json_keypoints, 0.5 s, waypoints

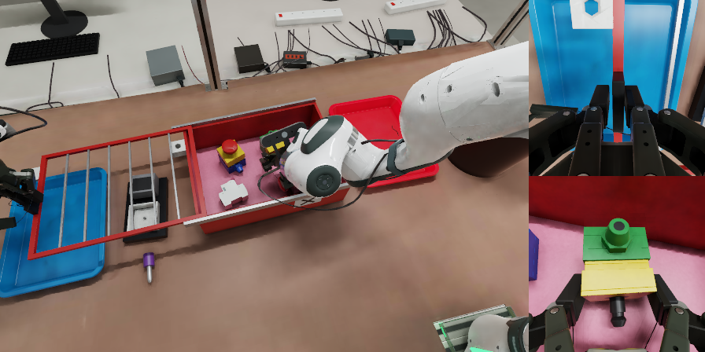R 626 -150 40, 71 7 -70, 20 -98 10, 66. L 555 495 149, 0 0 -100, 3 -100 0, 17. Camera 143 -7 790, 47 -10 -88, -22 -98 -1
{"right": {"points": [540.7, -158.4, 123.5, 617.7, -108.0, 35.3, 634.4, -191.6, 43.8]}, "left": {"points": [555.2, 495.5, 269.3, 555.9, 477.0, 149.3, 554.7, 513.7, 149.3]}}

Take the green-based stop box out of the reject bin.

{"right": {"points": [548.2, -165.7, 200.8, 609.3, -123.4, 103.8, 628.5, -164.4, 108.7]}, "left": {"points": [555.2, 495.5, 269.3, 555.9, 477.3, 149.3, 554.7, 513.5, 149.3]}}
